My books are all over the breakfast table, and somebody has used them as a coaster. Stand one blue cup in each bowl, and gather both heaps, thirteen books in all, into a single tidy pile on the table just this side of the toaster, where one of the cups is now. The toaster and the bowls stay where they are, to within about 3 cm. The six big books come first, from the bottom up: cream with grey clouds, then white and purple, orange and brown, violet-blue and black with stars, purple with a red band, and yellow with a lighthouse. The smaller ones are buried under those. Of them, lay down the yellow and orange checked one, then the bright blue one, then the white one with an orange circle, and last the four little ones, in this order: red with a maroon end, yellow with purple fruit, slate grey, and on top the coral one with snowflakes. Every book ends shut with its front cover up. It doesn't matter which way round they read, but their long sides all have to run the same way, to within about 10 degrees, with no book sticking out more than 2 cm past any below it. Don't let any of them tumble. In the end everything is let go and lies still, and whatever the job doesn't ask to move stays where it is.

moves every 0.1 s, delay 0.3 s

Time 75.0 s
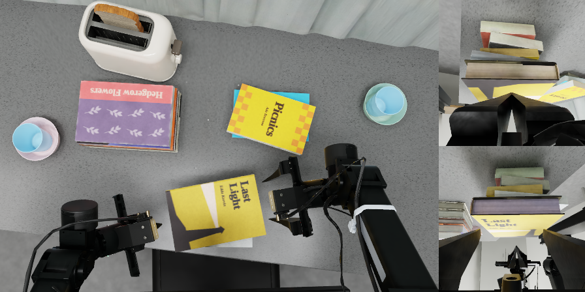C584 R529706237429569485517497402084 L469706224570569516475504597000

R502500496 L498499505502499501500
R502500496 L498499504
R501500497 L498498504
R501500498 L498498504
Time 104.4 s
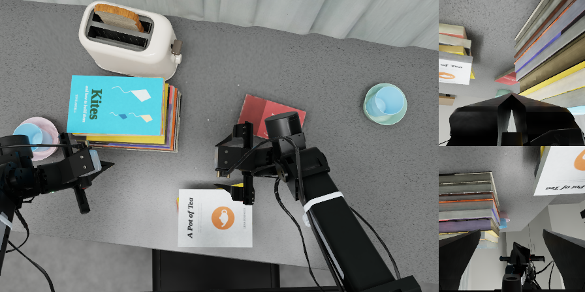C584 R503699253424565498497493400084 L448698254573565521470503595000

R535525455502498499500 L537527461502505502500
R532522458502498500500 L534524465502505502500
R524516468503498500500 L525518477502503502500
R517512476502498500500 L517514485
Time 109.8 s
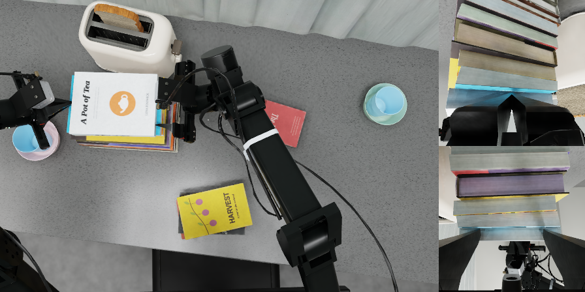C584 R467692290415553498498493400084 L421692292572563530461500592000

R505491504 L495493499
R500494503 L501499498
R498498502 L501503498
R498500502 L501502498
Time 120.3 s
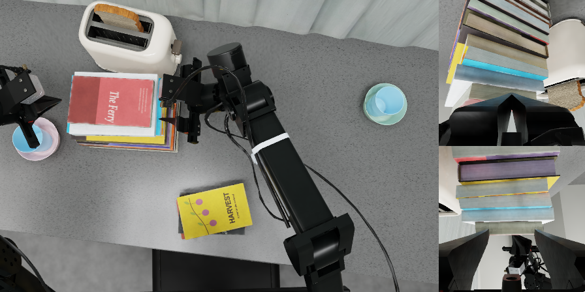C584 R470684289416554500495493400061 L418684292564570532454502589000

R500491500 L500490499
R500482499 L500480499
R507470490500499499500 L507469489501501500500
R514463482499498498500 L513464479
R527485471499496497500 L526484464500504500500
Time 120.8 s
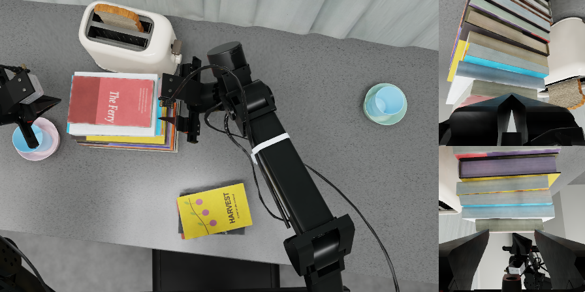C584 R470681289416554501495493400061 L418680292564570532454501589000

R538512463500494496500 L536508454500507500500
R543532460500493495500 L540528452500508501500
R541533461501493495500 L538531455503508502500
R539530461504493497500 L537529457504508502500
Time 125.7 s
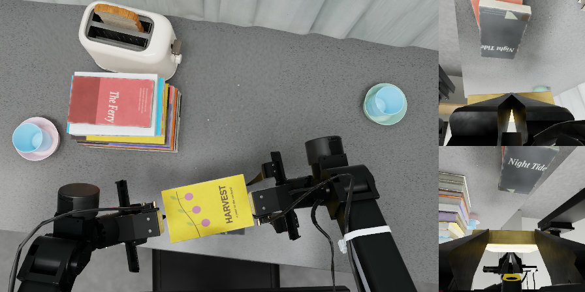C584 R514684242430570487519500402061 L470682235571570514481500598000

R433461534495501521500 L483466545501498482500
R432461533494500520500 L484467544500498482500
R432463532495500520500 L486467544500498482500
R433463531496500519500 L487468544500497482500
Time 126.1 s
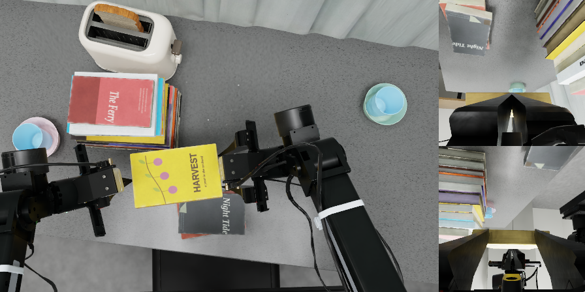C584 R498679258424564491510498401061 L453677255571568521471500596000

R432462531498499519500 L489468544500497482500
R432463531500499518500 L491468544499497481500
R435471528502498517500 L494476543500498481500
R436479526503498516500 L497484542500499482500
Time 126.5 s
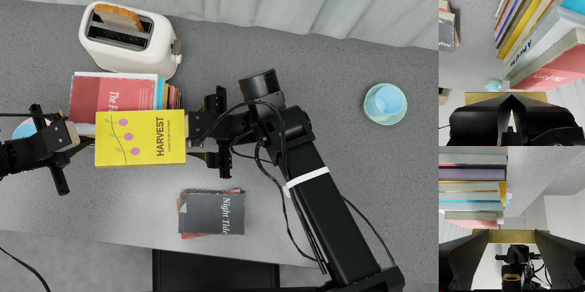C584 R481673275418558495502494400061 L436671274569566530462499592000

R451500513504495514500 L511504526500502483500
R464516499504493511500 L524520510499504483500
R477515494503494508500 L528519501499504486500
R482507494502495506500 L525510499499503488500
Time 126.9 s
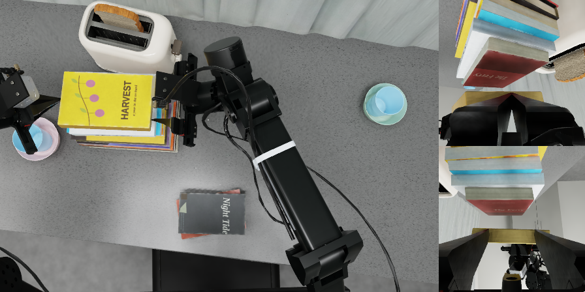C584 R467673288414551501496494400061 L422672291568564536454498589000

R489499497502496505500 L517501500500503491500
R495499500502498503500 L509499500500502494500
R503500502501499503500 L500499500500501495500
R511501503501501501500 L491500501500500497500
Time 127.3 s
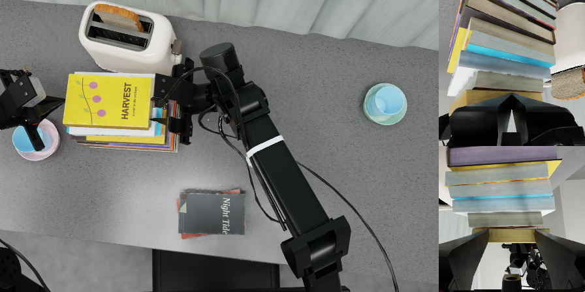C584 R466682288414551500495492400061 L422681291568564536454500589000

R512494504 L488495502
R510484506503501501500 L490490502
R503486504503500502500 L496493500
R500491502 L502499499
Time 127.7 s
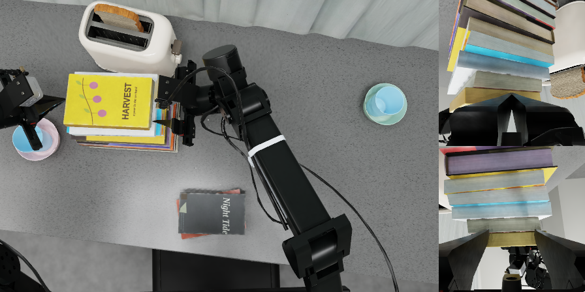C584 R469683288414551499495490401061 L419681292569562536453500588000

R498495501 L502503499
R497496501 L502502500
R497496502 L502502500
R498496502 L502502500
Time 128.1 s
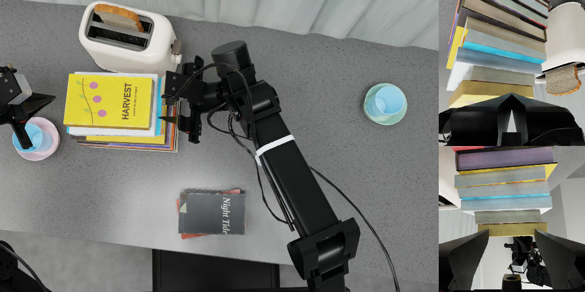C584 R471680289414550500494491401061 L417678292569563536453501588000

R498497502
R498498501
hold
hold
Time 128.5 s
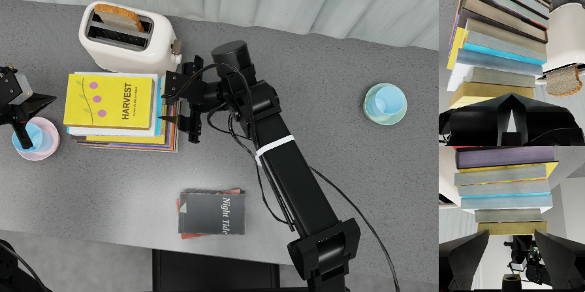C584 R471679289413549501494492400061 L418679292570562536454501589000

hold
hold
hold
R500489499 L500489499
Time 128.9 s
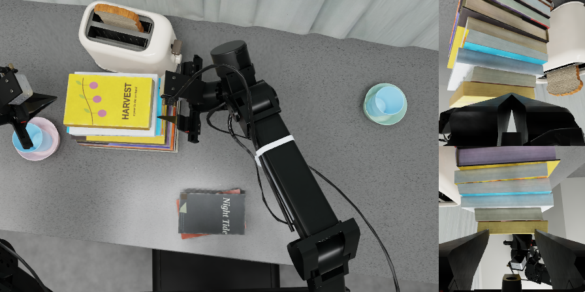C584 R470679289413549501495493400061 L418679292570562535454501589000

R500478498 L500478498
R510468486500500498500 L510467486500501501500
R520464474499500496500 L519465474499502501500
R531487464499499494500 L531485462499504502500
R540515459499500493500 L537508456499505503500
R547535454499500491500 L541526453499506504500
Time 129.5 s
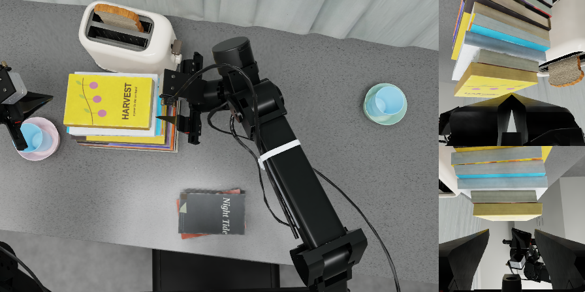C584 R472667285413549501496494400061 L421669288571562535455501589000

R549535453502500492500 L542530452501506505500
R549532452505499492500 L543529451502506505500
R549532452506499492500 L543529452502505506500
R549533450505499491500 L543530452501505506500
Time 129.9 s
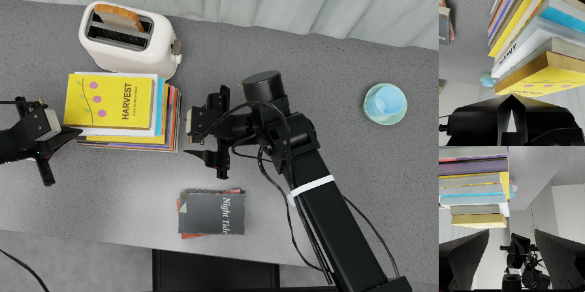C584 R489674266418557498496491400061 L439675268573563526463504593000

R549533450504499491500 L544530452501505505500
R548536450503499492500 L542533453501504505500
R547538450501499492500 L541535455502503505500
R535552459501499493500 L529548467502501504500
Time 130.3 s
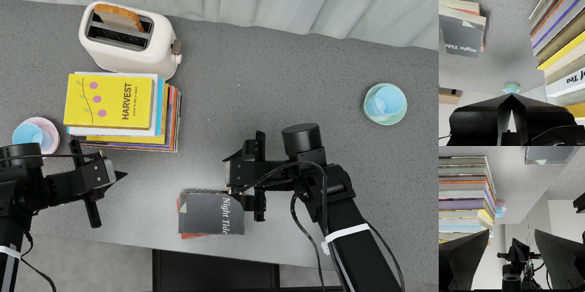C584 R508686247423564501496497400061 L458686248572567518472504596000

R524564468501499495500 L518560478503500503500
R512568480501499497500 L505564490503498502500
R505564490502499498500 L501560498505498501500
R502548496503499499500 L499544504506498501500
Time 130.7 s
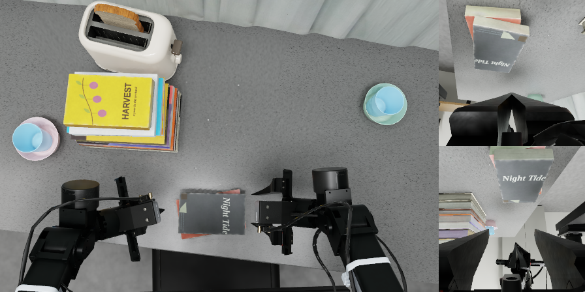C584 R521704231427569500496497400061 L471705230571570512478505597000

R502533498503500499500 L499529506506499501500
R501516499 L499512507505499501500
R501507498 L498504505503499501500
R502502497 L498500504
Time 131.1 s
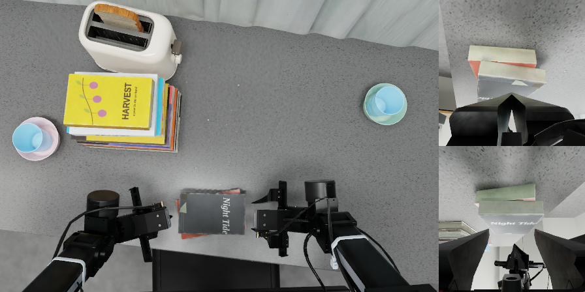C584 R522724228428569501497499400061 L472724228571570514478504597000

R502502495 L498500502
R502502494 L498500503
R502502494 L498500503
R501502496 L498500502
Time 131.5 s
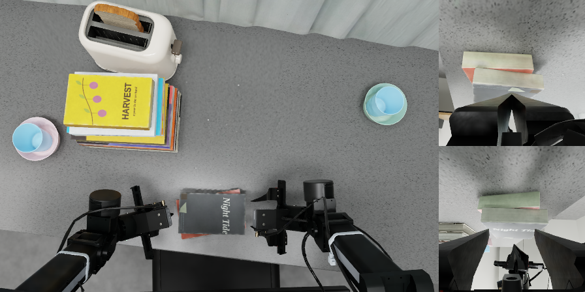C584 R522725229428569502497501400061 L472725229571569514478503597000

R501501498 L498500501
hold
hold
hold
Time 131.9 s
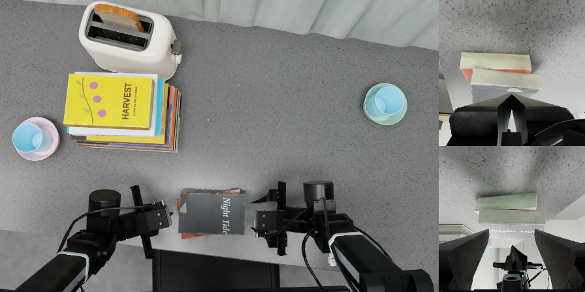C584 R523725228428569502497500400061 L472725229570570516477501597000

hold
R499508501 L501507501501499500500
R498515503501500500500 L503514503
R496520503 L505520502
R494520502 L506520502
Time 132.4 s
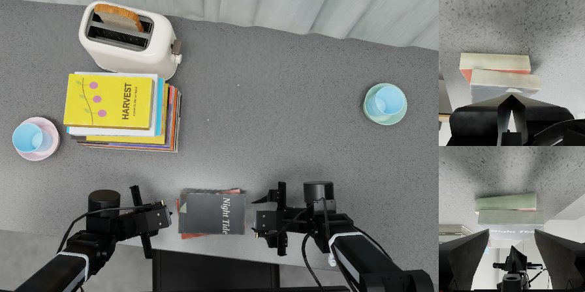C584 R523726227428570501497499400061 L472726229570570517476500597000

R490513501 L509513500501501499500
R488506501501500502500 L512506499500501498500
R486497501500499505500 L515497496500503495500
R484491499500497508500 L517492494499505492500
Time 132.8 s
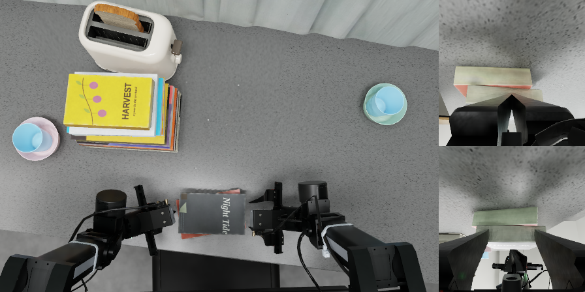C584 R521733227428570501497499400061 L474733230570570517476500597000

R482480498500496511500 L520481492499507490500
R478470496500495513500 L523470489499509487500
R479453496500495514500 L522455488498509487500
R479442495499495514500 L521444487497509487500
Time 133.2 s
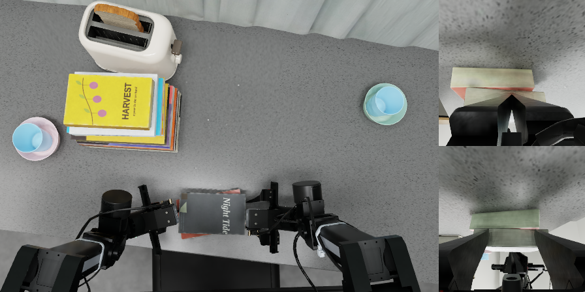C584 R520733227429570501497499400061 L475733230569570517476500597000

R479436494499495514500 L521438486497509487500
R479436493499495514500 L521438486497509487500
R480434493499495514500 L521436486497509487500
R480433494499495514500 L521435486497509487500
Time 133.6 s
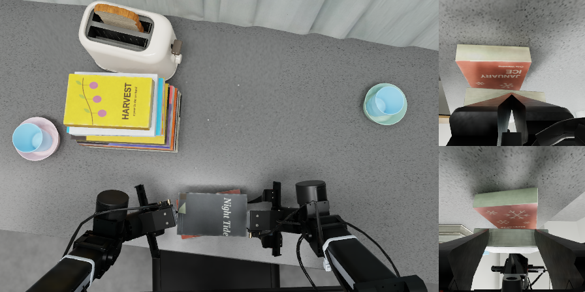C584 R520720228429571502497499400061 L475719230569570518476499597000

R479431495499495514500 L521434486497509487500
R478431496499495514500 L520433486497509487500
R471431505500495516500 L514433495498508486500
R464431514501495517500 L508434502498507485500
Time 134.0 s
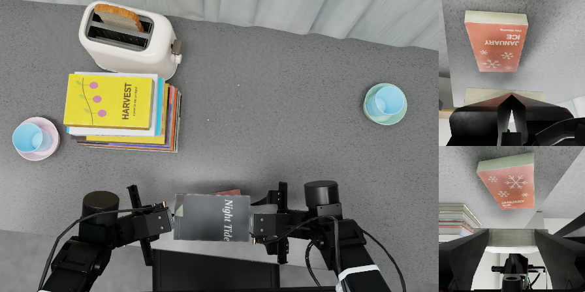C584 R519702228429571502497499400061 L475701230569570518476500597000

R452438527502495519500 L498442516498505484500
R443446535501494521500 L491450525498503483500
R438452540501494522500 L487457531498502483500
R437452540501494522500 L487458534498501483500
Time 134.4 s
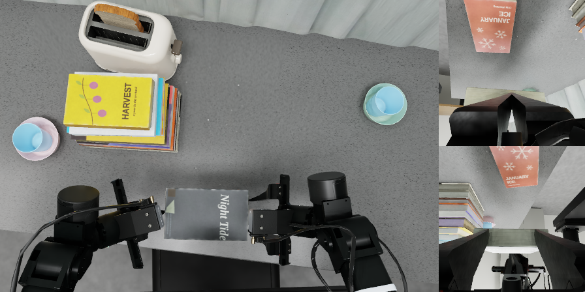C584 R514684234428570502497500400061 L470683237568570520472499596000

R437451540500493521500 L488458535499500482500
R436452538499493521500 L488459535499500482500
R437453537498493520500 L490458535498500482500
R437454536498493519500 L492458536498500482500
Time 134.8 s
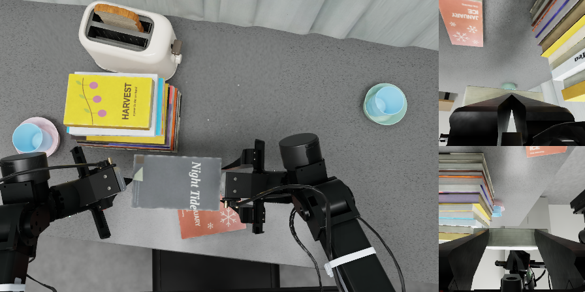C584 R498675252422563502496498400061 L454674254567569527463499593000

R438456535499493518500 L494458536499500481500
R438459533500493517500 L496459536499500481500
R440463530501492516500 L500462535499501481500
R442468527502492515500 L503466534500502481500
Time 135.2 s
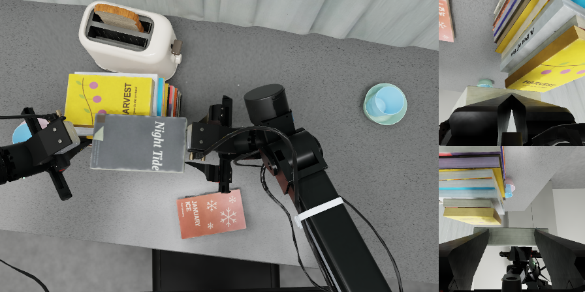C584 R481666270416554501495495400061 L437665273564569534454498589000

R452491518503492513500 L513489525500503481500
R459511509504492511500 L522510518501505481500
R468523501504492509500 L530522510501506482500
R473524495504492508500 L535524504501507482500
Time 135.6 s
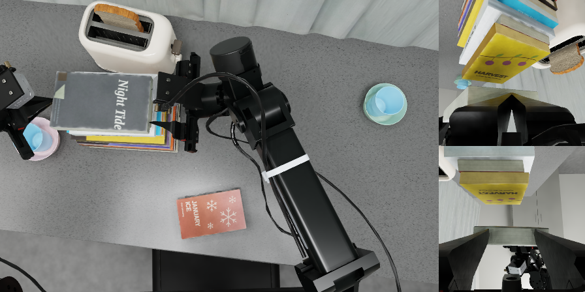C584 R468661285411546502495495400061 L424660288561568540447497585000

R479515493503493507500 L532513499500506485500
R484506494503495505500 L527502498499505487500
R491500496502497504500 L519496498499504490500
R497500499501498503500 L510499499499503493500
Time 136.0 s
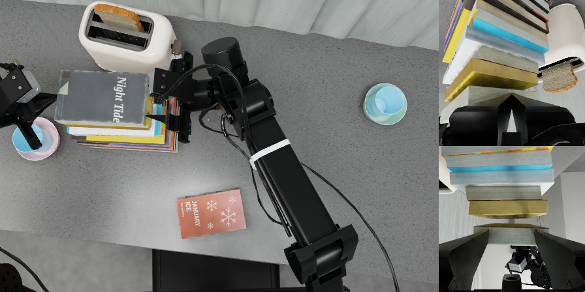C584 R466675289411546501495493400061 L422675291561568540446499584000

R505499501501499502500 L501499499500502495500
R512499503500500501500 L492500500500501497500
R512493503 L489494501
R510486503 L490489502
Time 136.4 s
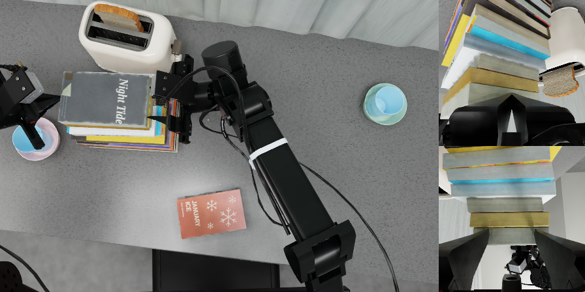C584 R466677288411545501495492400061 L422676291563567539446501584000

R503487500 L497492500
R499491499503499502500 L502498499
R498497500 L503502499
R497498501 L502502500
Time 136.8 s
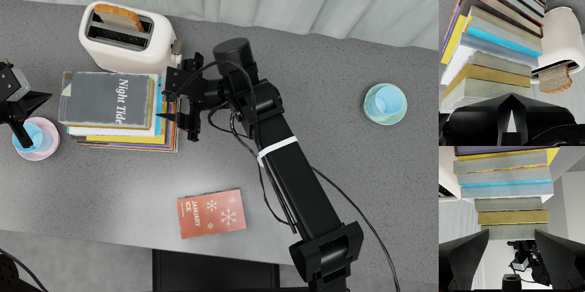C584 R470674289411546501494491401061 L417672292562567540446500584000

R497498501 L502501500
R498498501 L502501500
R498498501 L502500500
hold
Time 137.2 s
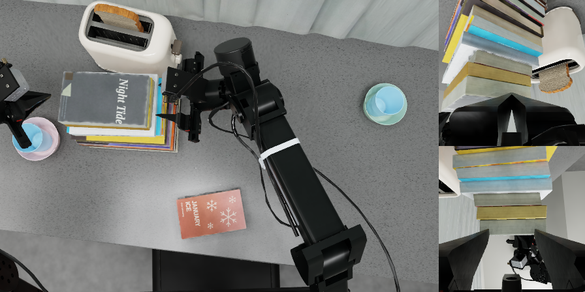C584 R470674289411546502494492400061 L418673291563567539446501584000

hold
hold
hold
hold
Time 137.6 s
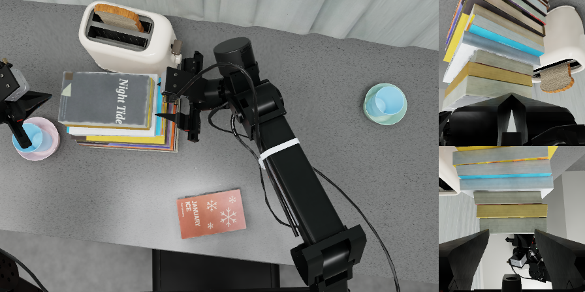C584 R470673289411545502494493400061 L418673291564566539447502585000

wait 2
R500490499 L500489499
R500479498 L500478499
R509469487499499498500 L509469485500501500500
R518466476498498496500 L517467472499503500500
R529487464499496495500 L529488458499506500500
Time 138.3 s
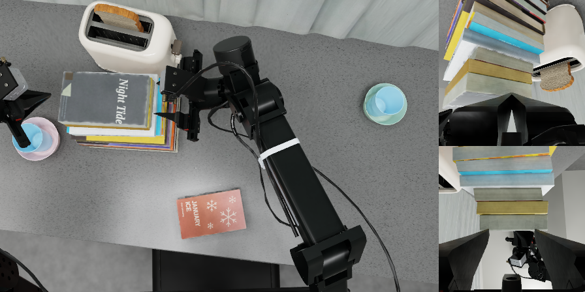C584 R470669290410544502495494400061 L418669292564566539447501585000

R538511459500495494500 L536511452500508501500
R543531456500495492500 L539528449501509502500
R544535454501494492500 L539531449502509503500
R544532453504494492500 L539531448503510504500
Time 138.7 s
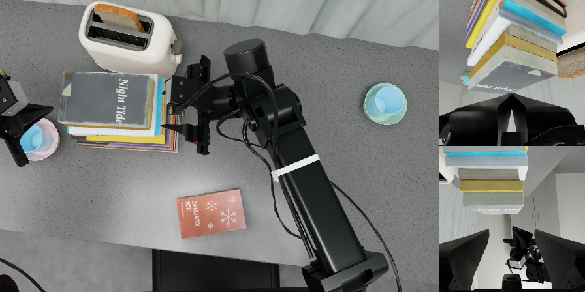C584 R479664278413549497499493400061 L429664277567566533452504588000

R545533453506494491500 L539532448503510504500
R545534453505494491500 L539532448503509504500
R545534452504494491500 L538533448502509504500
R545534452503494491500 L538533448502508504500
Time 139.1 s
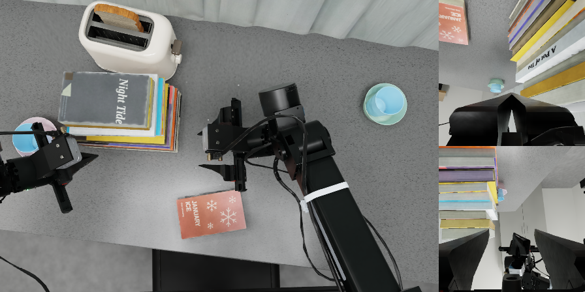C584 R495677260418557492505494400061 L446676256571567524464504593000

R545534451503493491500 L539533448501508503500
R540542455503493492500 L535540455502507503500
R536550459502494493500 L531548461502505503500
R523562474502496495500 L517561479502502503500
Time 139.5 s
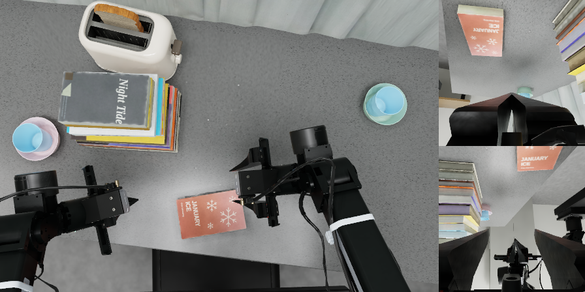C584 R512689243424565489511497401061 L463689234572568514478503597000

R512569489502498497500 L506568496503499502500
R504567497502499498500 L500565507505498501500
R503559500 L500556509506499501500
R502543501 L500540510506499501500
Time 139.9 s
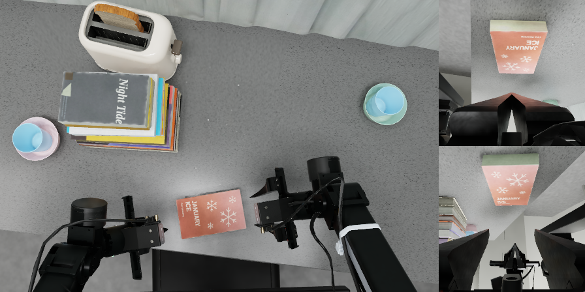C584 R521712232429568486516496401061 L471712221571570507484506599000

R502531499 L499528508505499501500
R502515498 L499513507504499501500
R502506497 L498505504503499501500
R502501496 L498501502
